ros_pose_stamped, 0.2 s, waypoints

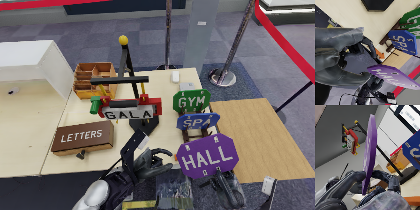R 314 -218 144, 57 70 42, 75 -24 -61, 8, tips 71 117 114, 58 128 125, 38 110 68, 21 117 74, -1 120 70. L 346 -64 161, -9 -99 3, -74 9 66, 45, tips 55 -91 137, 44 -152 138, 17 -115 74, -1 -124 83, -22 -128 77. Camera 227 -36 638, 58 0 -82, -4 -100 -3
right_pose: {position: {x: 0.3138, y: -0.2176, z: 0.1439}, orientation: {x: -0.535, y: -0.037, z: -0.579, w: 0.614}}
right_gripper: {position: 0.0076}
right_thumb: {thumb_x: 0.0711, thumb_y: 0.1171, thumb_z: 0.1142}
right_index: {index_x: 0.0582, index_y: 0.1278, index_z: 0.1249}
right_middle: {middle_x: 0.0376, middle_y: 0.1102, middle_z: 0.0680}
right_ring: {ring_x: 0.0206, ring_y: 0.1166, ring_z: 0.0740}
right_little: {little_x: -0.0009, little_y: 0.1199, little_z: 0.0697}
left_pose: {position: {x: 0.3461, y: -0.0643, z: 0.1608}, orientation: {x: 0.619, y: -0.316, z: 0.265, w: 0.669}}
left_gripper: {position: 0.0447}
left_thumb: {thumb_x: 0.0546, thumb_y: -0.0906, thumb_z: 0.1372}
left_index: {index_x: 0.0438, index_y: -0.1516, index_z: 0.1380}
left_middle: {middle_x: 0.0169, middle_y: -0.1154, middle_z: 0.0743}
left_ring: {ring_x: -0.0008, ring_y: -0.1244, ring_z: 0.0835}
left_little: {little_x: -0.0223, little_y: -0.1279, little_z: 0.0772}

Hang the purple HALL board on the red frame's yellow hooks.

right_gripper: {position: 0.0000}
right_thumb: {thumb_x: 0.0711, thumb_y: 0.1168, thumb_z: 0.1146}
right_index: {index_x: 0.0581, index_y: 0.1278, index_z: 0.1249}
left_pose: {position: {x: 0.3467, y: -0.0709, z: 0.1599}, orientation: {x: 0.620, y: -0.316, z: 0.265, w: 0.668}}
left_gripper: {position: 0.0434}
left_thumb: {thumb_x: 0.0546, thumb_y: -0.0903, thumb_z: 0.1373}
left_index: {index_x: 0.0437, index_y: -0.1510, index_z: 0.1379}
left_ring: {ring_x: -0.0008, ring_y: -0.1244, ring_z: 0.0834}
